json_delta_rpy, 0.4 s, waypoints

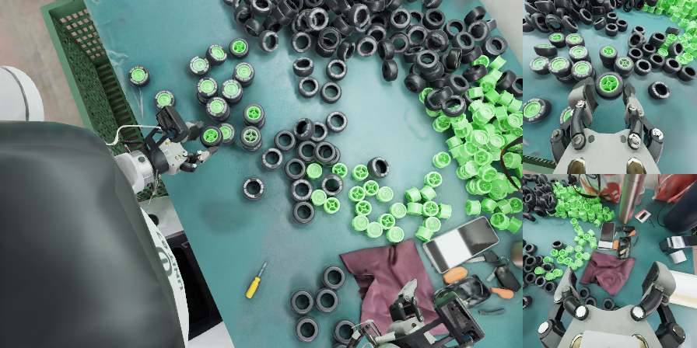R 463 -247 235, 81 11 -58, 15 -99 1, 120. L 232 246 75, 91 12 -40, 17 -98 10, 47. Camera 227 -46 1029, 8 18 -98, 91 -43 0

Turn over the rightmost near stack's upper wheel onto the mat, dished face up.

{"left": {"position": {"x": -43.9, "y": -13.7, "z": 11.9}, "rotation": {"roll": -13.7, "pitch": -1.1, "yaw": -4.2}, "grip": 0.02}}
